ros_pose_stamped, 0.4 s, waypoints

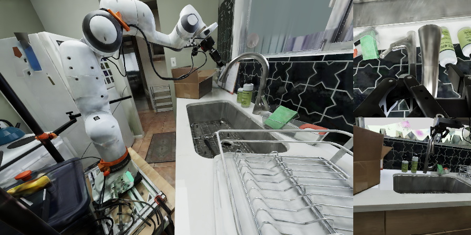R 676 -198 584, 34 -43 -83, 79 61 1, 50. Camera -50 -553 627, 59 68 -43, 70 -70 -13
pose: {position: {x: 0.6760, y: -0.1978, z: 0.5835}, orientation: {x: 0.426, y: 0.858, z: -0.122, w: 0.261}}
gripper: {position: 0.0504}

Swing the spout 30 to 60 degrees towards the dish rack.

pose: {position: {x: 0.6918, y: -0.2031, z: 0.5832}, orientation: {x: 0.420, y: 0.853, z: -0.135, w: 0.278}}
gripper: {position: 0.0498}
